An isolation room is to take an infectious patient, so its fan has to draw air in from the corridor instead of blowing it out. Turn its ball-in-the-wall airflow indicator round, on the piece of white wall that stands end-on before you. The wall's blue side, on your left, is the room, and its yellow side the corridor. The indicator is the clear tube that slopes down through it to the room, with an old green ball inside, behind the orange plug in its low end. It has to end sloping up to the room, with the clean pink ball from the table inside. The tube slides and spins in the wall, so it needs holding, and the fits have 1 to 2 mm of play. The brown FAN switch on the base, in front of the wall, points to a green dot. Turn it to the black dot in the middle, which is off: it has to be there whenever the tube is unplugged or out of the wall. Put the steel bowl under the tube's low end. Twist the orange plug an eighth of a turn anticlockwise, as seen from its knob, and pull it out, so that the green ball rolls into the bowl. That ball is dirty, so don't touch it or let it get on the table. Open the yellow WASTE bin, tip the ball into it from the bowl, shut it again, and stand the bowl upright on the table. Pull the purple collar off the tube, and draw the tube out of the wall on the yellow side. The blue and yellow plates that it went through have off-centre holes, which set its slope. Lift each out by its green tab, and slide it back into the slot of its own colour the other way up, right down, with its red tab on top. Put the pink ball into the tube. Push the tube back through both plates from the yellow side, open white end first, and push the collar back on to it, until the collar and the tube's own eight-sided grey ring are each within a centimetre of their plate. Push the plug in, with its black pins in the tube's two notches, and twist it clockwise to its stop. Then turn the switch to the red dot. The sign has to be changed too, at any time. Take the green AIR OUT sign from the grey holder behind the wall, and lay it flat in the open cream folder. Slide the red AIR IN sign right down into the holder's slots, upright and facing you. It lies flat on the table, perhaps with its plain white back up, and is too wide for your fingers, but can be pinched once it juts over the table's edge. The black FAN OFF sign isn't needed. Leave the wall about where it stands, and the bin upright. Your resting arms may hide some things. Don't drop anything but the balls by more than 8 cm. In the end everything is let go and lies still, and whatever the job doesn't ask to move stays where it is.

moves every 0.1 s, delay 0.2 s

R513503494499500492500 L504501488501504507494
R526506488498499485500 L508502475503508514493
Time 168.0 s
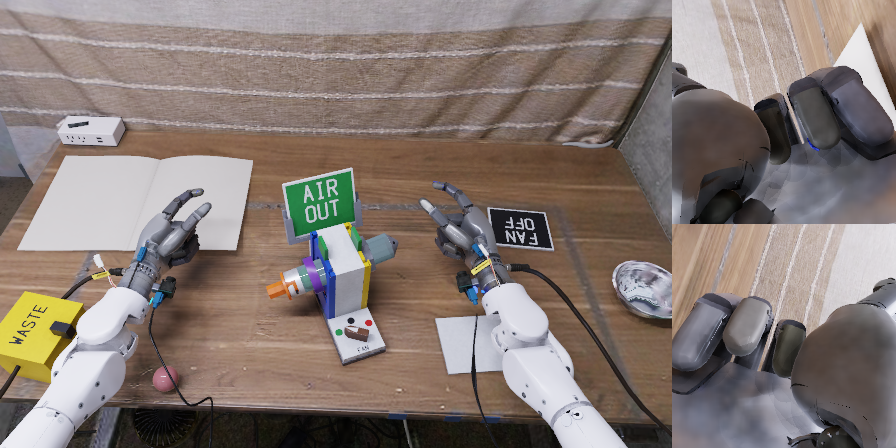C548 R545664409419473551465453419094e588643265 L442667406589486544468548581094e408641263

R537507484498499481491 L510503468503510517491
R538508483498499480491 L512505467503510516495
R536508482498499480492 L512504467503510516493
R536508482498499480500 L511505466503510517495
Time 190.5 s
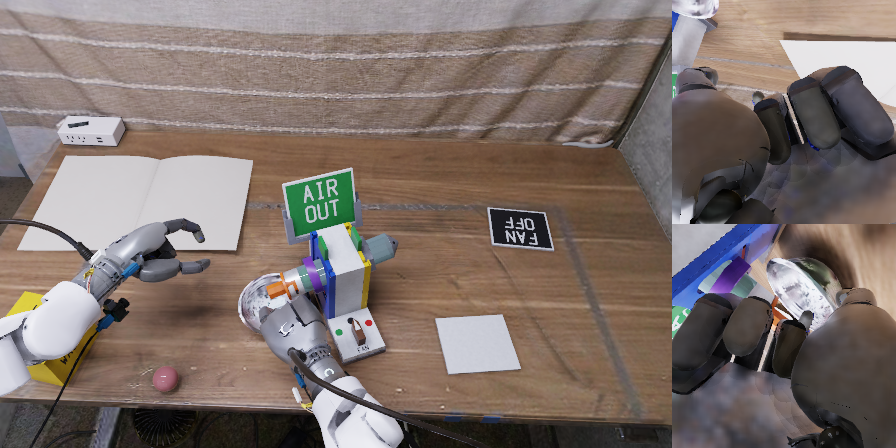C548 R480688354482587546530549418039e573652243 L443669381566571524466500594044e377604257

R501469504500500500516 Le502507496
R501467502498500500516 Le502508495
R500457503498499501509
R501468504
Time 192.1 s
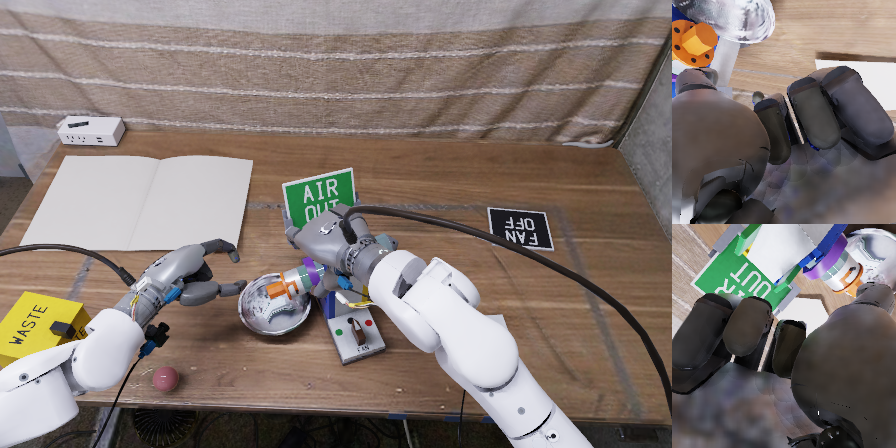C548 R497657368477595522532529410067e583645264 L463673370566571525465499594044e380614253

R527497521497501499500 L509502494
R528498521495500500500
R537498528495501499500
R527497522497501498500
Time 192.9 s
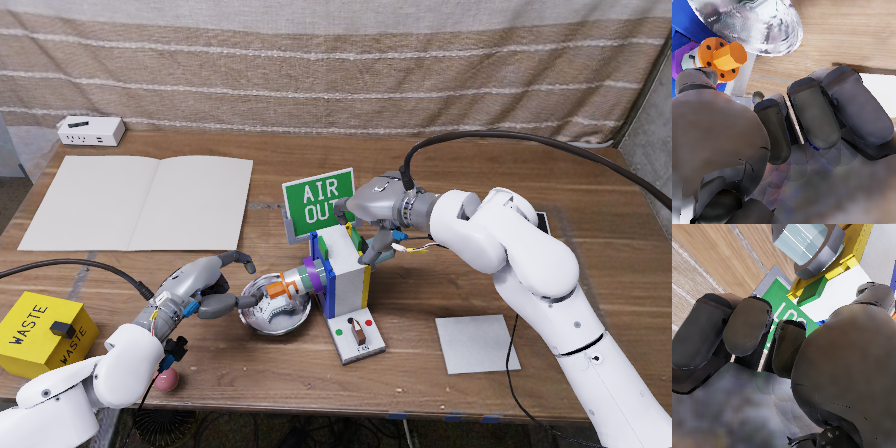C548 R515657381476597508534516407067e590637276 L467674368566571524465500594044e381617252

R517498513
R512502510496500500500
R509507507495500500500
R510508507495500500500
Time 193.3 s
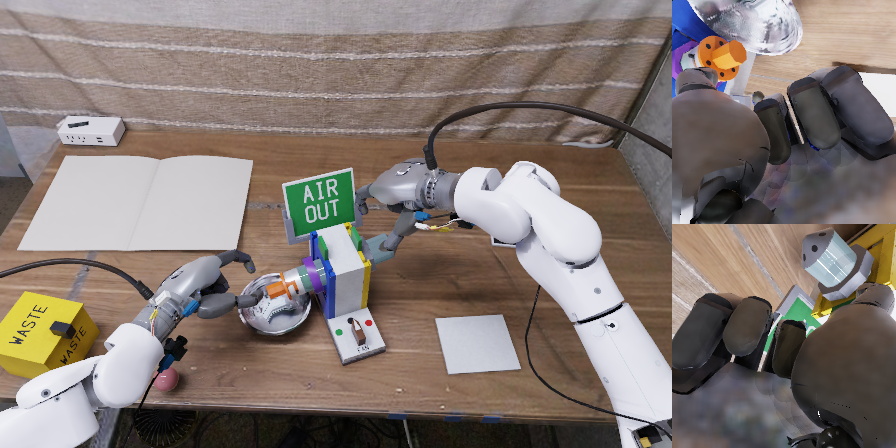C548 R521657386475597503534511407067e592633281 L467674368566571524465500594044e381617252

R506506505495500500500
R506505505496500499500
R505505505497500500500
R504505504496499500500
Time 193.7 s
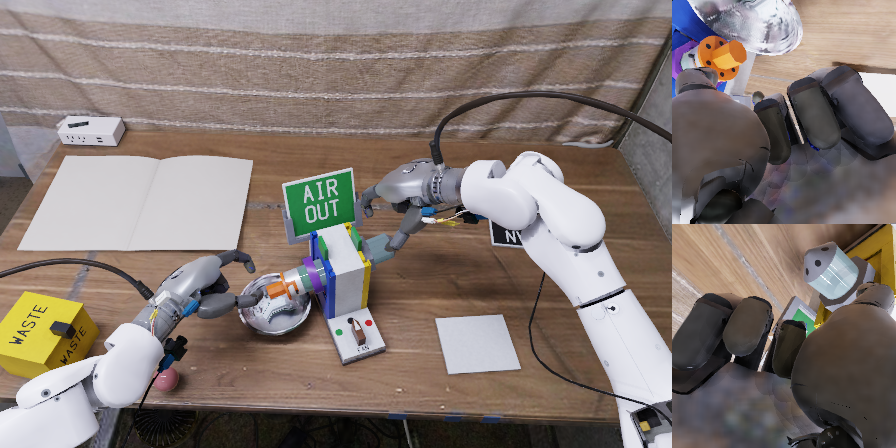C548 R524661388475597495534504406067e592631285 L467674368566571524465500594044e381617252

R505505504496499500500
R503502504
R501500502
hold
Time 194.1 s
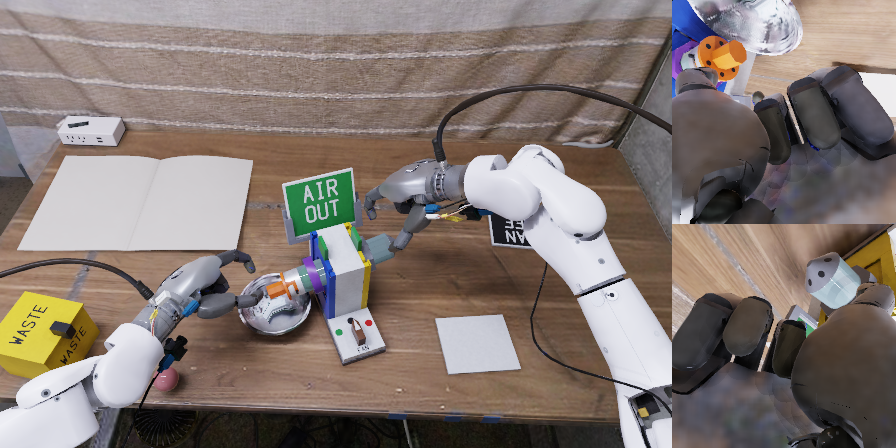C548 R525663389475596491534500406067e592629287 L467674368566571524465500594044e382617252

hold
R497510499 L507508502
R495518498 L512514504
R494522496 L514516503500501499500
R496515497 L508510502
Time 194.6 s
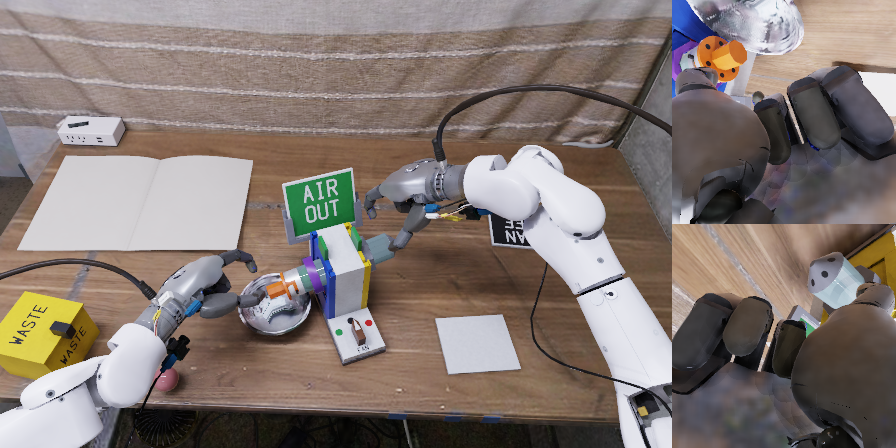C548 R525665389475597492534501406067e591630287 L469676369566571525466500594044e383619253

R497511498 L506508502
R497511499 L506508502
R497512498 L507508501
R497511498 L506508501
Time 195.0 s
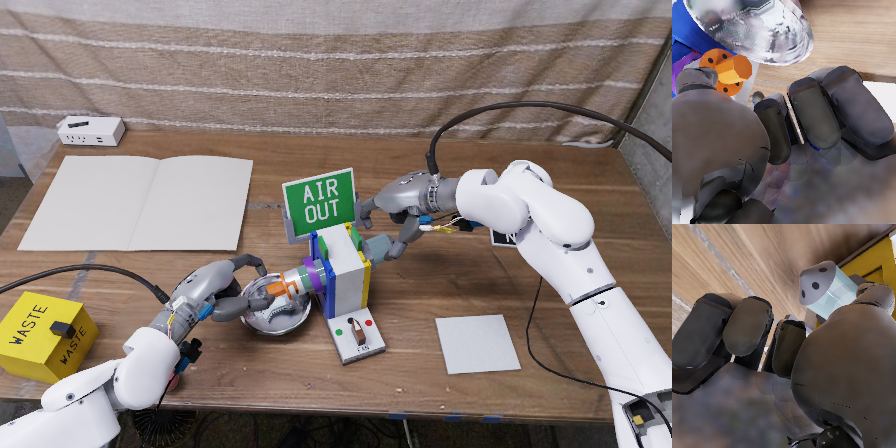C548 R523670388475597492535501406067e591631285 L472680370567570524466499594044e386624254

R498509498 L505507501
R498509498 L505507501
R498509499500500499500 L505506501
R498508499 L504505501
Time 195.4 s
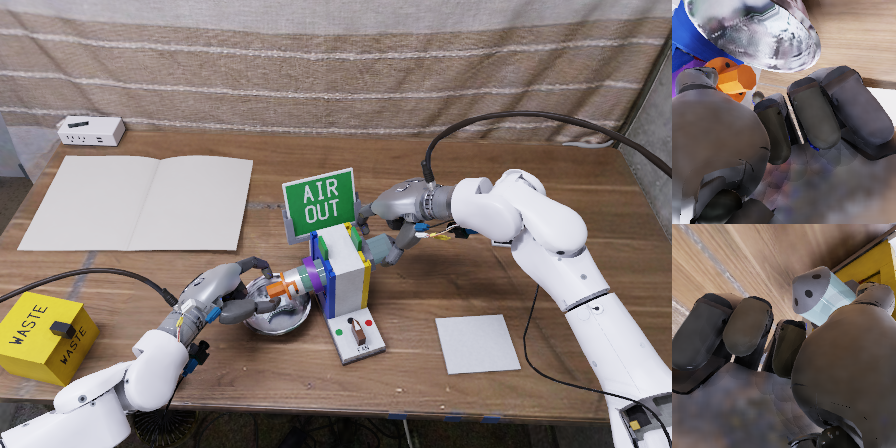C548 R522674388476597492535501406067e590632285 L475683370567570524466499594044e388626255

R498504499499500499460 L502504501500500499460
R500502499499500500460 L501502501500500499460
R500500500500500500460 L500501500500500500481
R500500500500500500460 L500501500500500500481
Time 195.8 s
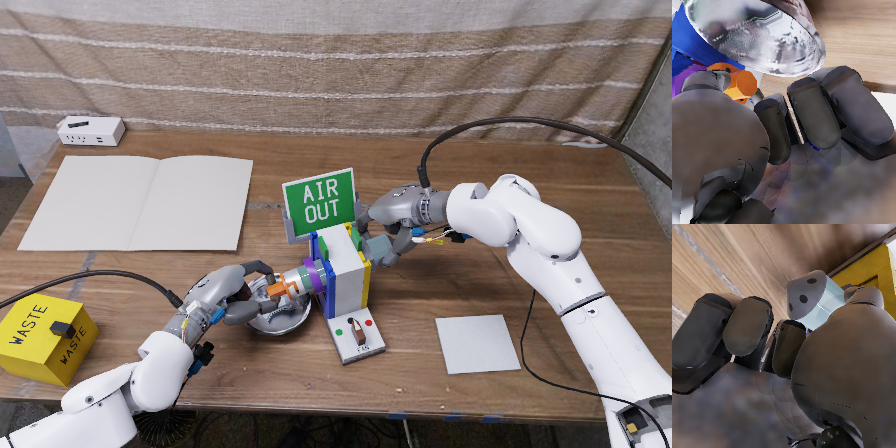C548 R522675388476597491535500406046e590632285 L475683371567570524466500594022e389627255

R501500500500500500460 L500501500500500500481
R501500500500500500460
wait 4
L500500500493502498490
L500500500485503495490
L500499501482504494490
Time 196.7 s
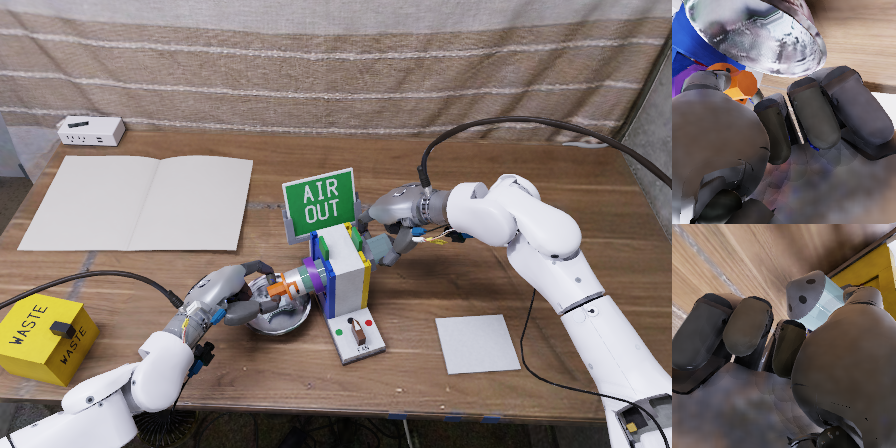C548 R522675388476597491535500406046e590632285 L476684371570569519468507594022e388626257

L500499501483504494490
L499499501483504494490
L499499500482503495490
L499499501482503495490
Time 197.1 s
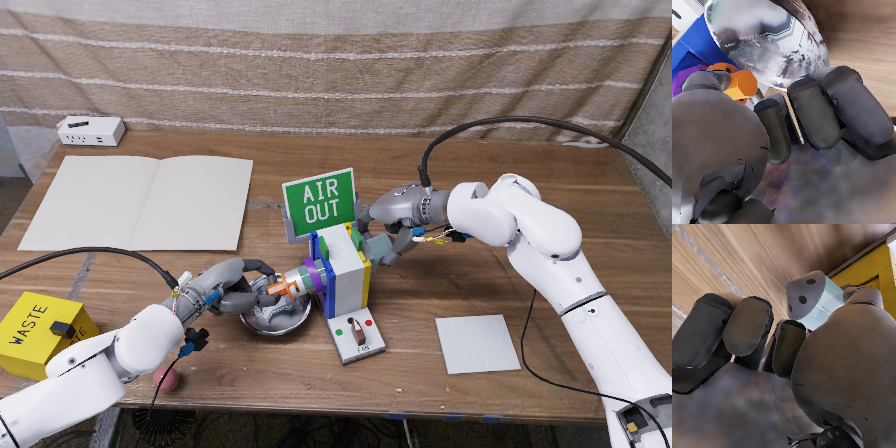C548 R522675388476597491535500406046e590632285 L476684371576565498474533591022e387623261

L500498501483504494490
L500499501483504494490
L500499502482504494490
L500499502482504494490
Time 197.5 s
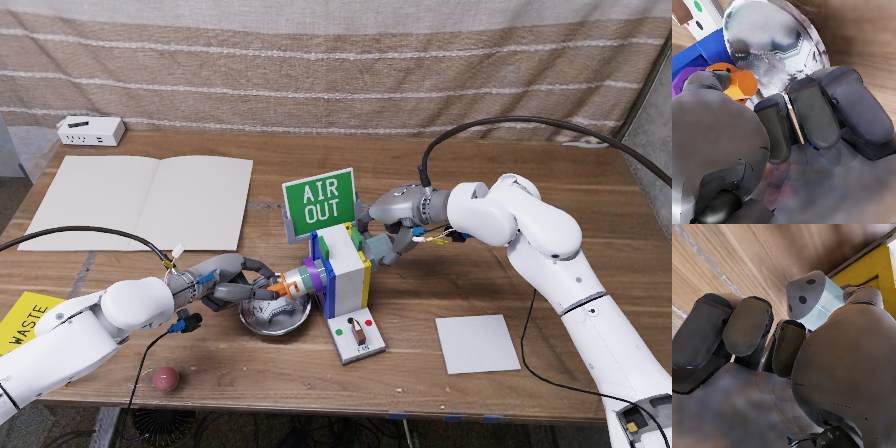C548 R522675388476597491535500406046e590632285 L475684371581555479483556581022e389621268

L500499502482503494490
L498500501489502497490
L496500500497501499490
L494501498
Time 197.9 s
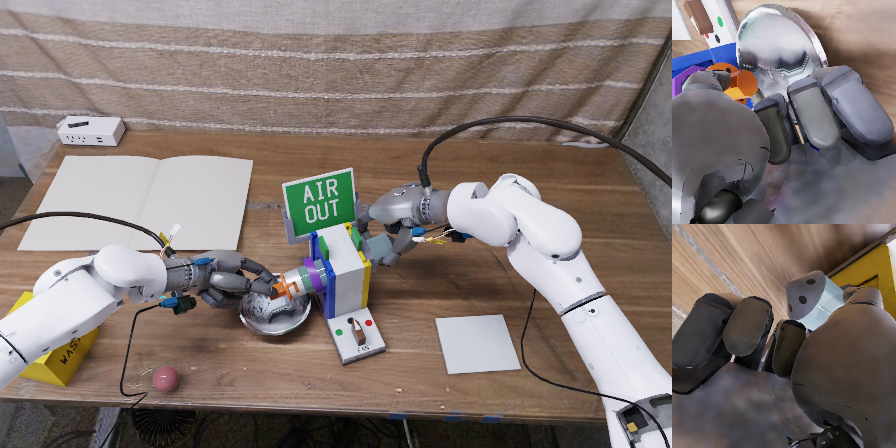C548 R522675388476597491535500406046e590632285 L475684371583545466490571569022e390621273

L492502497
L494501498
L496501499
hold
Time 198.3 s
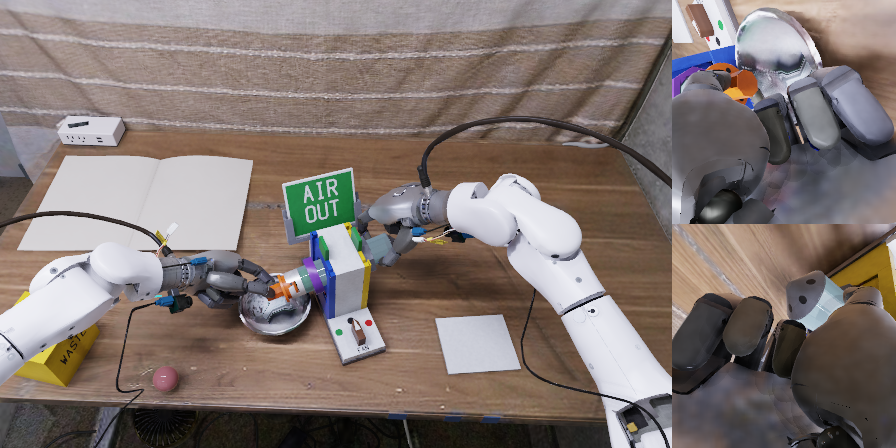C548 R522675388476597491535500406046e590632285 L473684370583545466490571569022e390620274

hold
hold
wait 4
L495501498
L489502496
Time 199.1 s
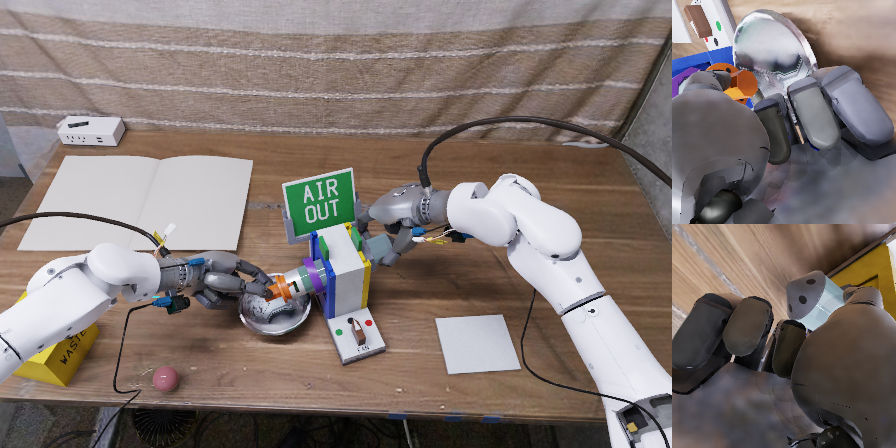C548 R522675388476597491535500406046e590632285 L473684370583545466490571569022e390620273

L482502494
L478500493
L474495489502499502490
L472492485503500504490
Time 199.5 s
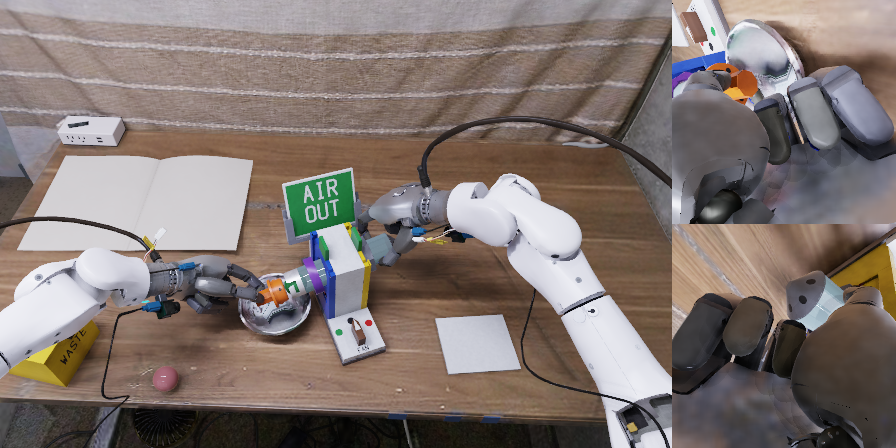C548 R522675388476597491535500406046e590632285 L467685368583544466490572569022e387617270

L487489480507501509490
L503488479510501514490
L515487474512502515490
L516488474512502515490
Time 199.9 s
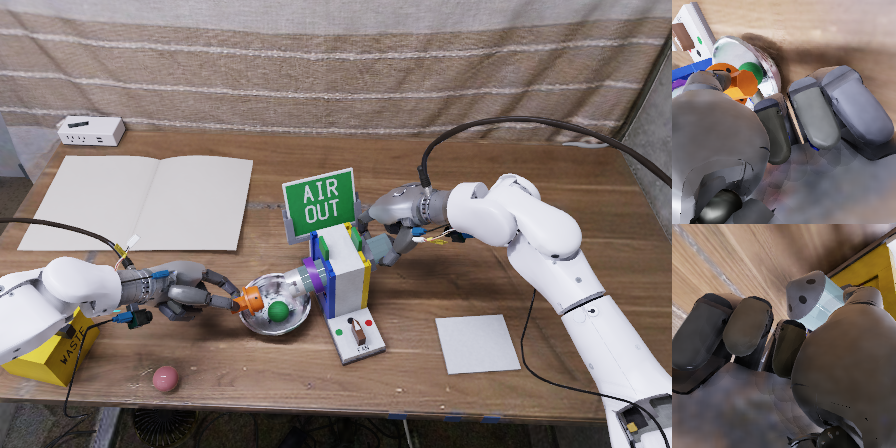C548 R522675388476597491535500406046e590632285 L461681360575560472479562576022e380610263

L516495473511502515490
L516499474511502515490
L517507473511502515490
L517514472510502514490e508523493
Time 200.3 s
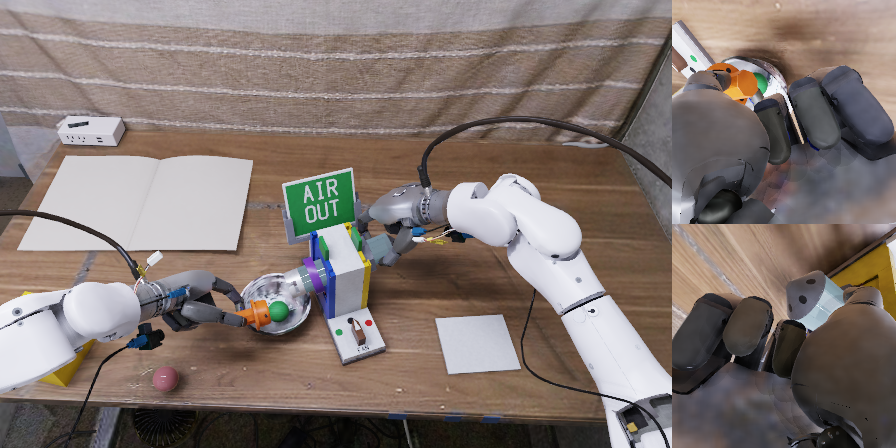C548 R522675388476597491535500406046e590632285 L465680352558580483467542585022e379609258

L519520470509502514490e513531494
L519523471508502512490
L517517477504502507490
L513515483503502505490
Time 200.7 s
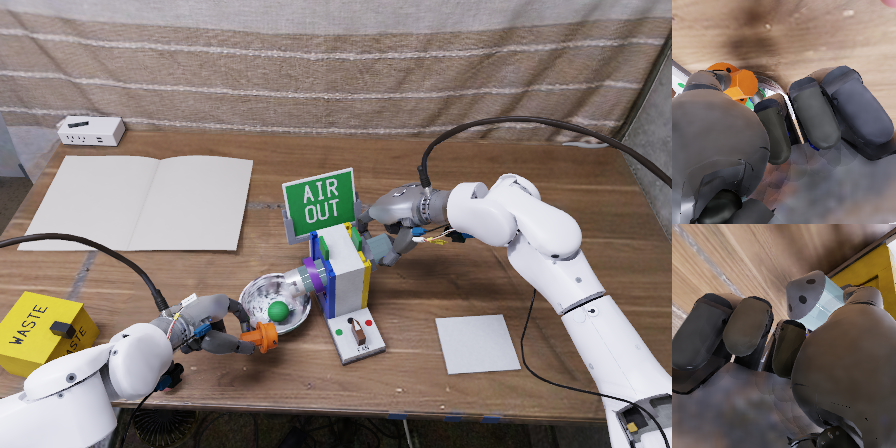C548 R522675388476597491535500406046e590632285 L469687343541591494462523590022e382616257

L508513490505501506490
L509515488504501505490
L509513488502501504490
L506508493
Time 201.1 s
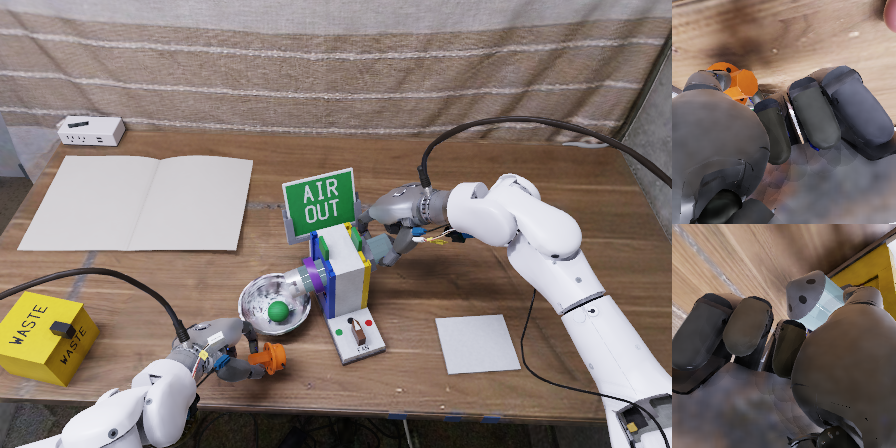C548 R522675388476597491535500406046e590632285 L471692340534594498462515591022e385621257

L504506498
L503506501
L502506501
L502507500
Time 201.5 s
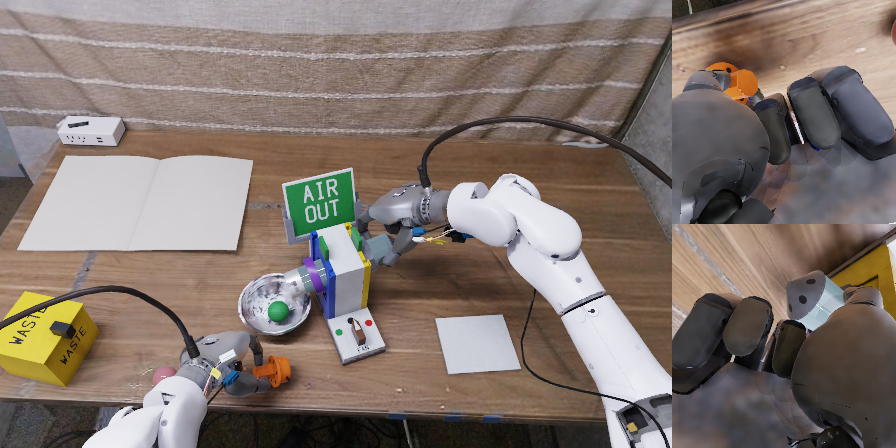C548 R522675388476597491535500406046e590632285 L472695338532595499462514591022e386624257

L502507500e504507494
L502506500e504507494
L502504499501500500528
L500503499500500500528
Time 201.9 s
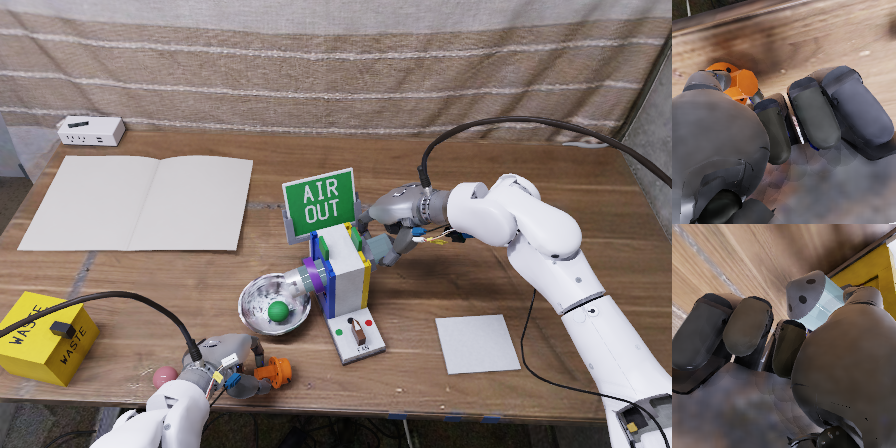C548 R522675388476597491535500406046e590632285 L472697339532595500462513592023e387625256

L500503498499500500521
hold
L501499501
L501499501
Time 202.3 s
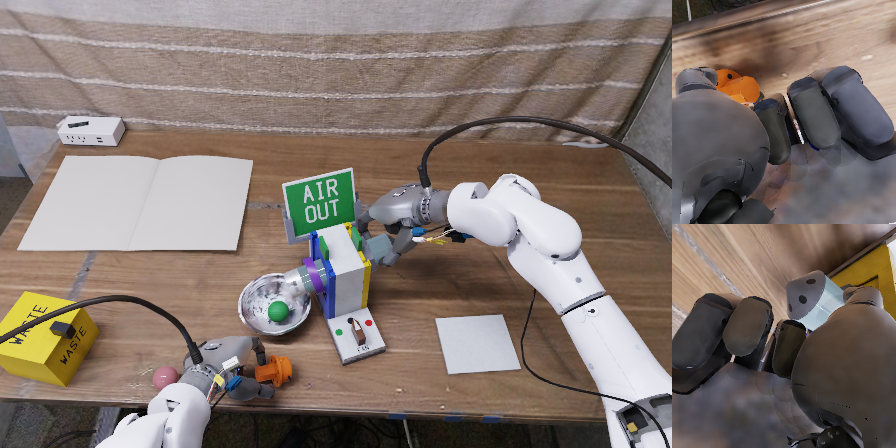C548 R522675388476597491535500406046e590632285 L472699338532595499462514591044e387625255

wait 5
L495485500
L491471500
L479470506506499503507
L469479509510498506507
L464488506510497508500
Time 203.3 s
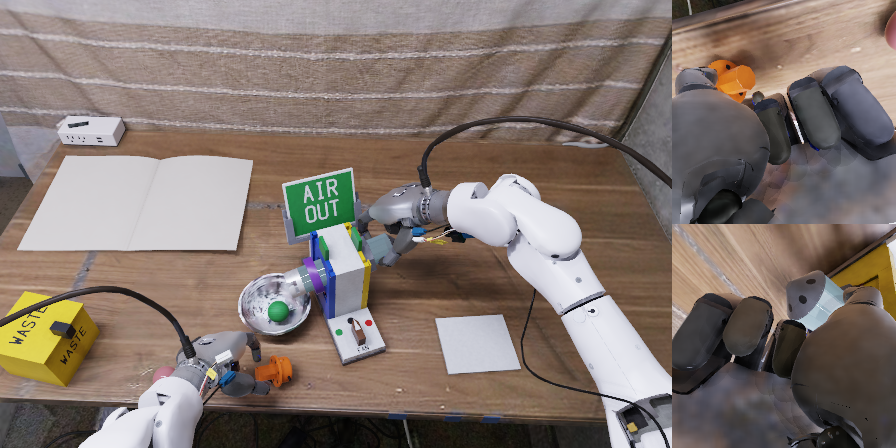C548 R522675388476597491535500406046e590632285 L469690339531595502461511592047e385622254

L477494502505498505500
L477495502505498505506
L470493504508496507506
L464493505509495509500e496495485
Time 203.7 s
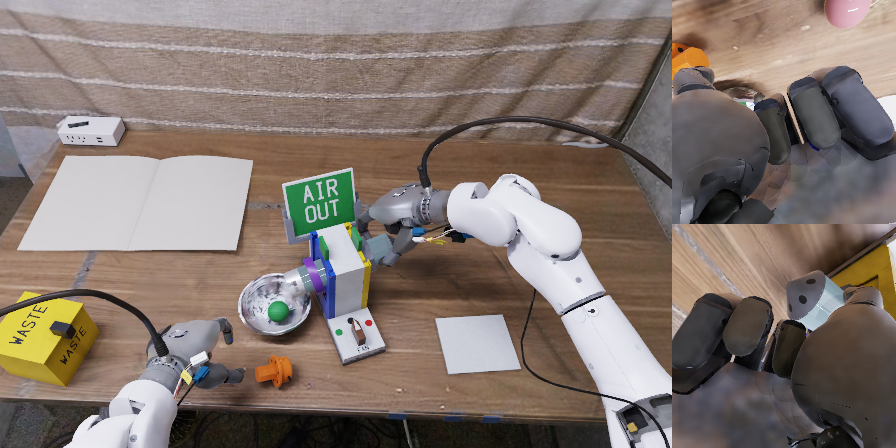C548 R522675388476597491535500406046e590632285 L458687341522597513458498591052e381617251

L465495503508495509506e498498485
L463497502507494509506
L465498502506494509500
L466496503507493510506
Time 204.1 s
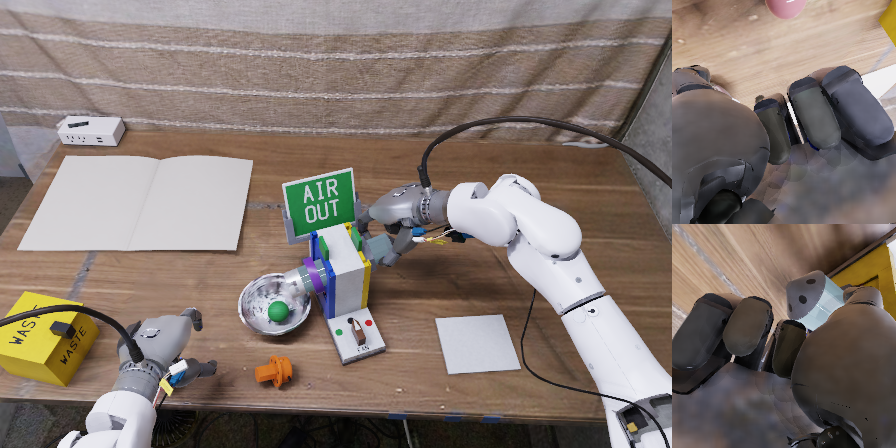C548 R522675388476597491535500406046e590632285 L442683343507596527452479585059e380616247

L464496503508492510505
L470500500506493508500e507514481
L468501501505493509505
L464501501505491509505
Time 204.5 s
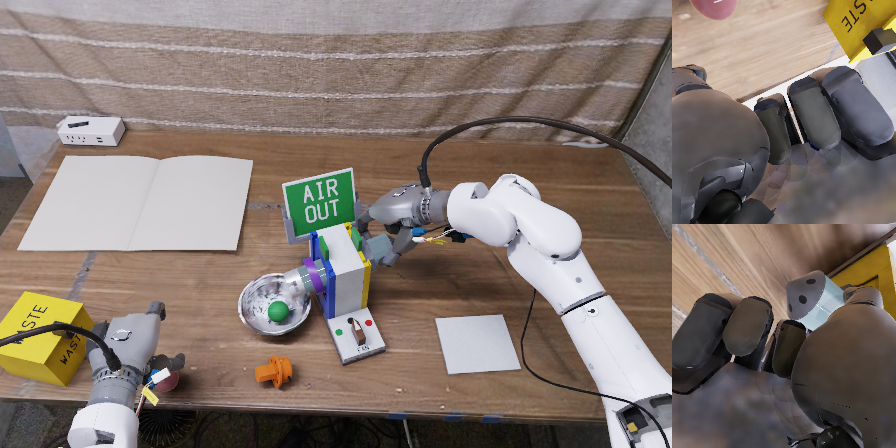C548 R522675388476597491535500406046e590632285 L429680346491592538449463577064e382619241

L468503499504492508500
L468502499505491508500
L464500501506490510500e520523477
L469502500504491508500
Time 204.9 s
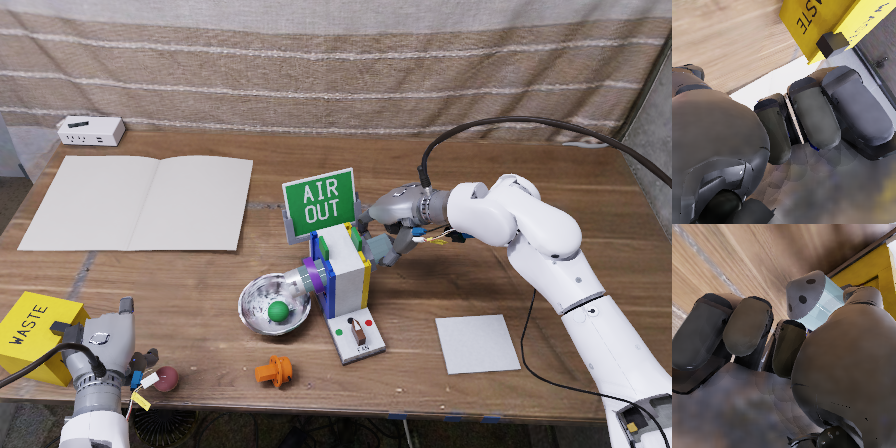C548 R522675388476597491535500406046e590632285 L419679346478587543446452569067e387626234

L469504500504491508507
L470501502505491508507
L471502502504492507500
L481502501502495504500
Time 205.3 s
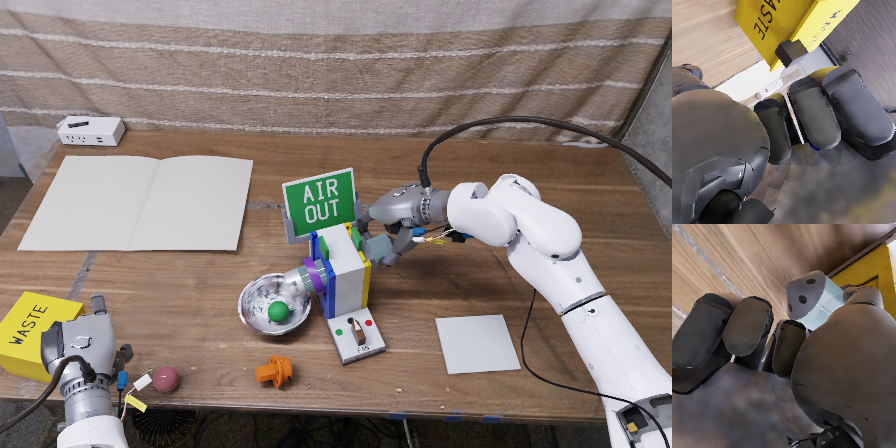C548 R522675388476597491535500406046e590632285 L407679347462580546445440558072e393632229

L485499501503496504500e516511489
L486499501503496505500e519514487
L483503499502495504500
L485503499501495503500
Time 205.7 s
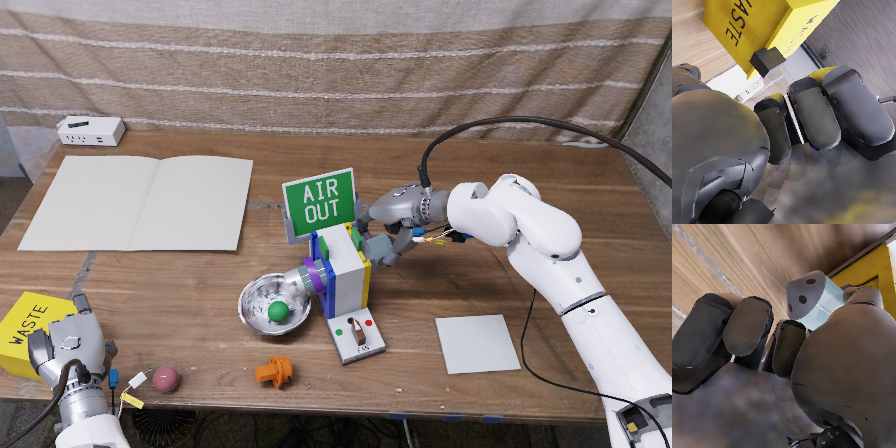C548 R522675388476597491535500406046e590632285 L401678348454576547446435552073e398636227

L489500500502497503500
L492499502502498502500e518510489
L492500501501497502500e521511486
L488502498501496502500
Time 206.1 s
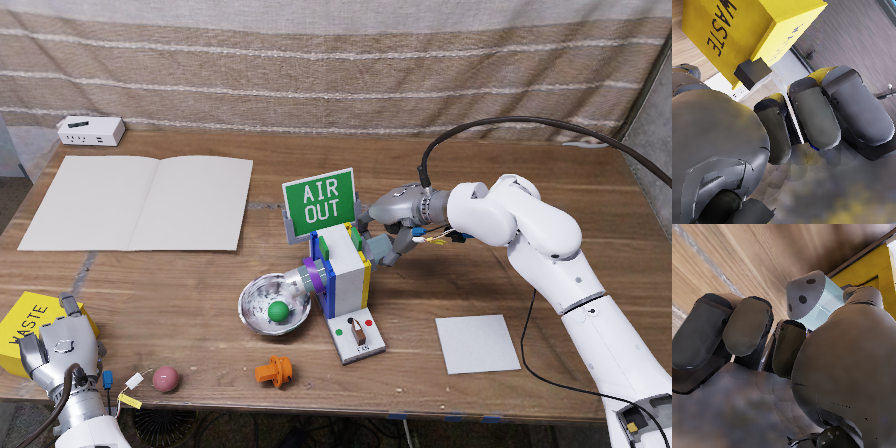C548 R522675388476597491535500406046e590632285 L397679349449572547446431549073e403640225

L489502498501497502500
L494501500e510504494
L497500500e508503494
L497500499
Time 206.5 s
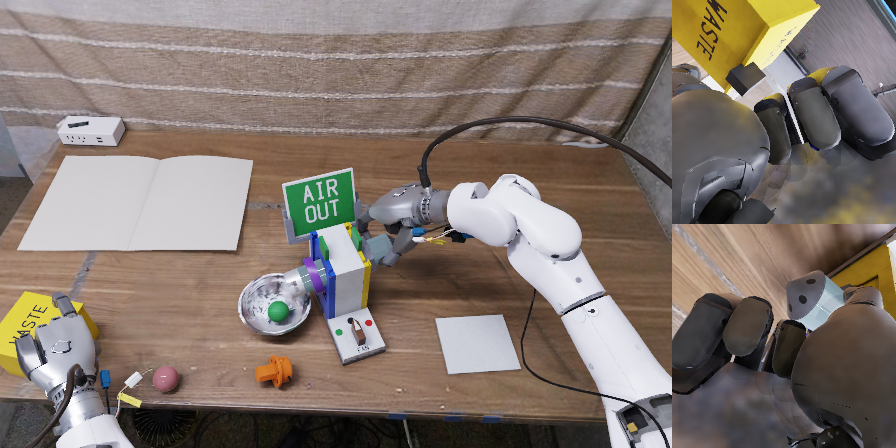C548 R522675388476597491535500406046e590632285 L394679348446571546446429546073e408642222

L498500499
hold
hold
L486502503
